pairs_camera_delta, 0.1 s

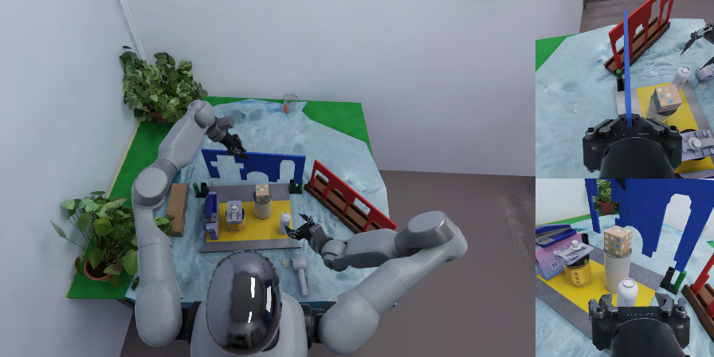R 104 174 1336, -43 -30 85, 82 -53 23, 77. L -86 -91 1351, 52 44 73, -9 88 -47, 8. Camera 1397, 1 -55 -84

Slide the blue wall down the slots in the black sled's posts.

R: position x=+3 y=+16 z=+12 rotation rx=-0.3 ry=-1.5 rz=+1.5 grip=+1 | L: position x=-10 y=-3 z=+5 rotation rx=-1.5 ry=-2.0 rz=-2.0 grip=-8
